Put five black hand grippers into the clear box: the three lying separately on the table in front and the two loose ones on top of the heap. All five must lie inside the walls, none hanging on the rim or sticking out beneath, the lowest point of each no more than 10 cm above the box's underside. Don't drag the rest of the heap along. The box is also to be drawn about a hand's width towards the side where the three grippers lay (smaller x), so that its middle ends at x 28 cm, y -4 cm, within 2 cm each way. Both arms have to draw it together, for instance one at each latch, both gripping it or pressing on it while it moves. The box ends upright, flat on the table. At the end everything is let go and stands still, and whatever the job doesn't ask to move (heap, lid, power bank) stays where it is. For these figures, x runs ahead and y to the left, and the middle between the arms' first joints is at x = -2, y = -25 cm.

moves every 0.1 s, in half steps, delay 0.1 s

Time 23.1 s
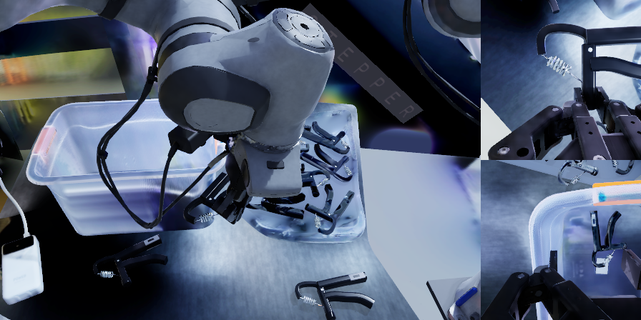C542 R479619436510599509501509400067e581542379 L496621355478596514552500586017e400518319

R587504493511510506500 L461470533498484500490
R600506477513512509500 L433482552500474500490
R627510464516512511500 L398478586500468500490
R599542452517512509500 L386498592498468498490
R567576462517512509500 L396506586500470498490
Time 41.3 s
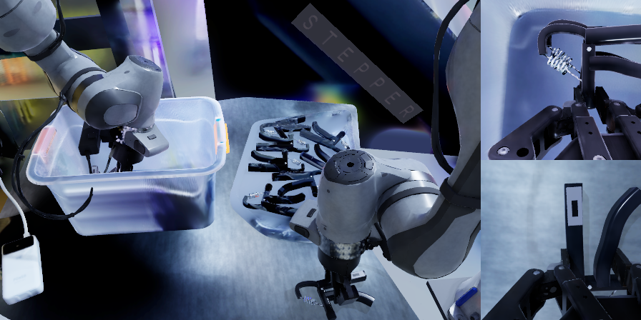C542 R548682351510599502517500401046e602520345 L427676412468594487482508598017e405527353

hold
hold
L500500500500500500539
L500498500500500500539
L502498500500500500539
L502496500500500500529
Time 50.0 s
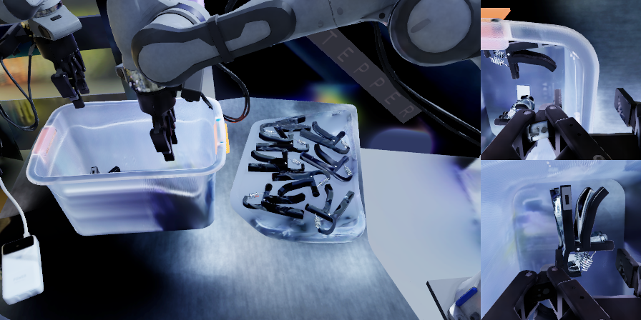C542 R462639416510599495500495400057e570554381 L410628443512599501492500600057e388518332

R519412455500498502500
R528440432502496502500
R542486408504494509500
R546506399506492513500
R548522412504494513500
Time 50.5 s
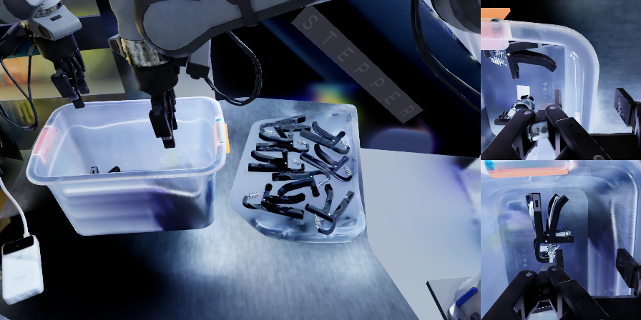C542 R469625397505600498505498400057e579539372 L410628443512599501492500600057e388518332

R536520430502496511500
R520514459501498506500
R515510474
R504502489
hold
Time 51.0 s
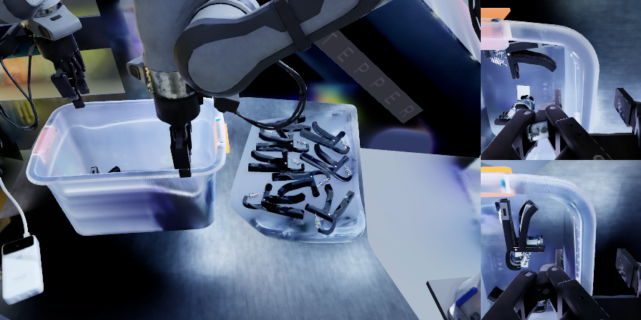C542 R475628386500600500507500400057e589529365 L410628443512599501492500600057e388518332

hold
hold
hold
hold
hold
hold
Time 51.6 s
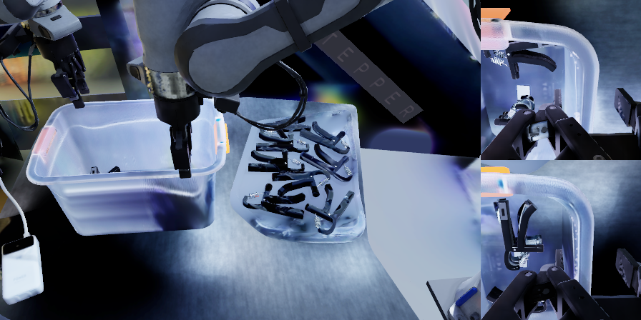C542 R475628386500600499507499400057e589529365 L410628443512599501492500600057e388518333

hold
R502508502 L502508500
R502516502 L502514500
R500520502 L504520501
R500520502 L502518500
R500518502 L502518500
R500518502502498500500 L502518502
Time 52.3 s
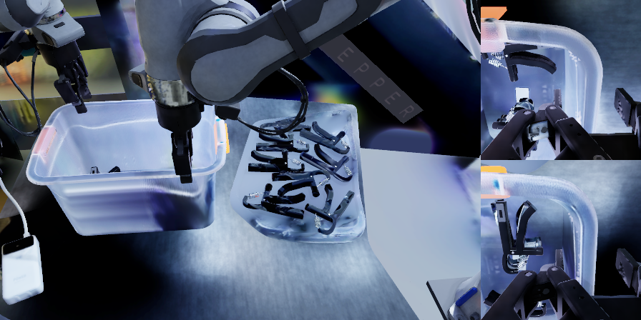C542 R475633386500600499507499400057e588530366 L410633443512599501492500600057e388518334

R500518502 L504518503
R500518502 L504518501
R500516502 L504514499
R500512502 L502510500
R500504500500500500460 L502502500500500500460
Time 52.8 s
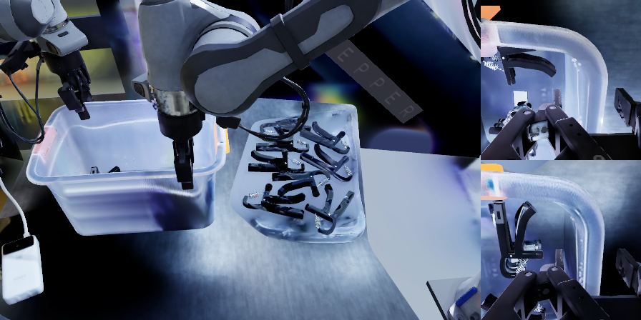C542 R475637386500600500508500400057e587531367 L411637443512599501492500600057e389519336

R500498500500500500460 L500498500500500500460
R500498500500500500460 L500496500500500500460
R500498500500500500460 L500496500500500500460
R500498500500500500466 L500498500500500500467
R500498500500500500475 L500498498500500500477
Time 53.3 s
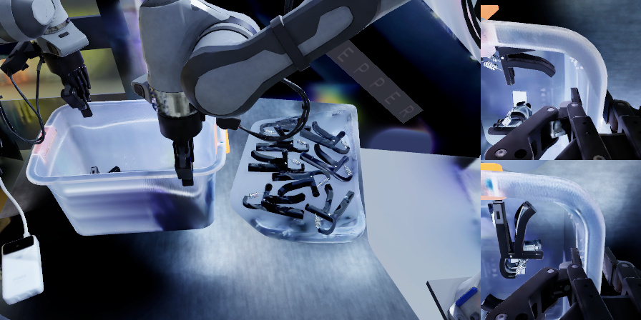C542 R475637386500600500508500400017e587531367 L411637443512599501492500600014e389519336

R500500498500500500483 L500498500500500500486
R501500496500500500486 L500498500500500500486
R501500496500500500486 L500498500500500500486
R501500496500500500486
hold
R502496490 L501496496
R505494485 L502492490
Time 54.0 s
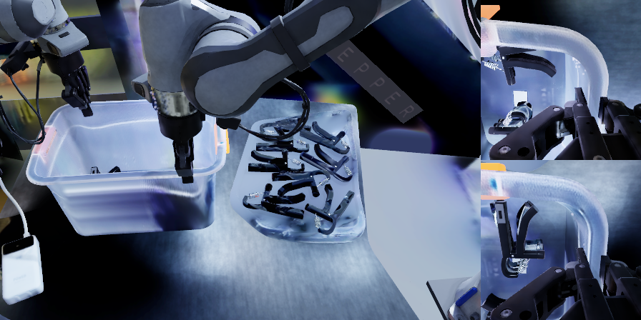C542 R475637386500600500508500400015e587531366 L411637443512599500492501600015e389519335

R508494471 L505492474
R509494463 L507492465
R511498453 L508496457
R513498454 L510496457
R512498460 L509496463
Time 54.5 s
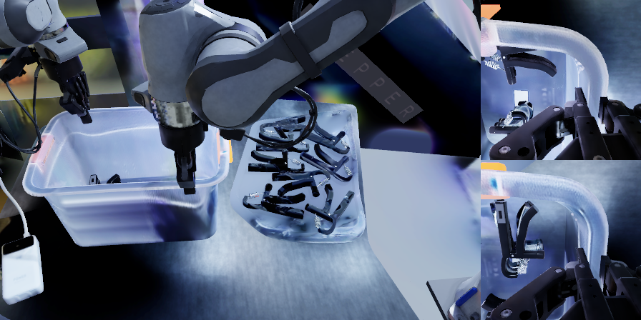C542 R477636376500600500509500400015e589528362 L414636433512599500492501600014e387518329

R511496463 L508496467
R507498475 L506498479
R505500485 L502500488
R501500496498500500540 L500498500502500500540
R500500500498502500540 L499498504502500500540
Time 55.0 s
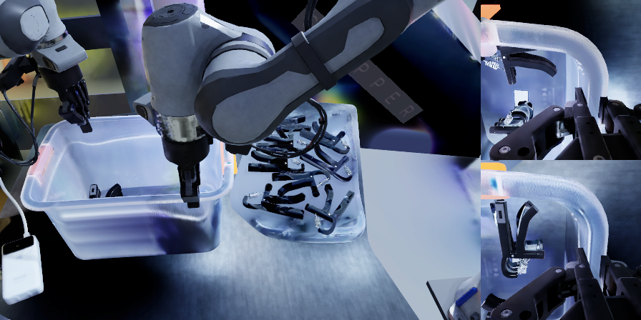C542 R479636370500600500509500400016e591527359 L415637427512599500492501600016e385517323

R500498502500500500540 L499498504502500500540
R497500504502500500531 L498504498498500500531
R497500504502500500523 L498504498498500500521
R499500506502500500514 L500504498500500500512
R499500504500500500505
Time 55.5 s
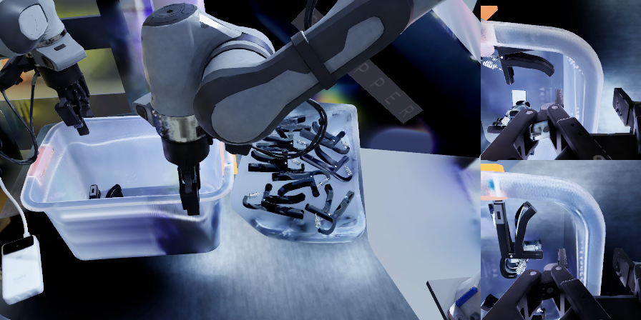C542 R479636370500600500508500400057e591527359 L415636428512599501492500600056e385517323

hold
hold
hold
R500488502 L498488500
R500476502 L496476499
R500448500 L492448498
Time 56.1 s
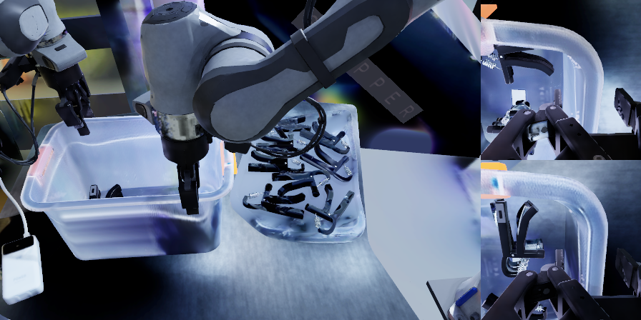C542 R478634371500600500508500400056e591526359 L415634428512599501492500600056e385517321

R503428496 L488428498
R505426497 L489428496
R504440499 L491440496
R502466500 L494464497
R500478500 L494476499
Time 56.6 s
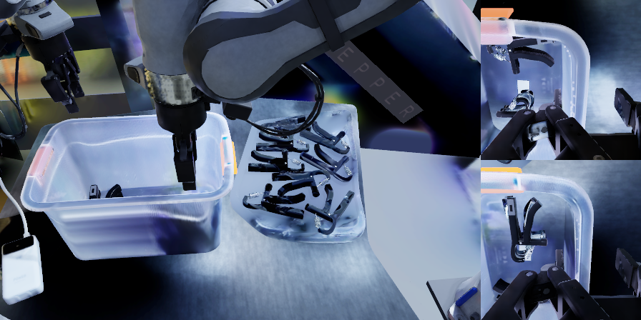C542 R479619371500600500508500400056e595524355 L413619428512599501492500600056e383517315

R502490498 L496490497
R503496496 L496496497
hold
hold
hold
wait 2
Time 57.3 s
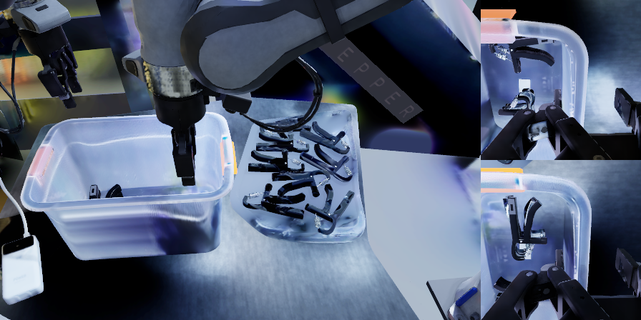C542 R479617370500600500508500400056e595524354 L413618427512599501492500600056e382517314

hold
hold
hold
hold
hold
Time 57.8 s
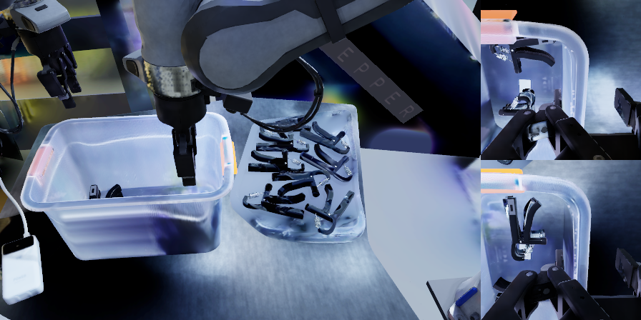C542 R479617370500600500508500400056e595524354 L413618427512599501492500600056e382517314

hold
hold
hold
hold
hold
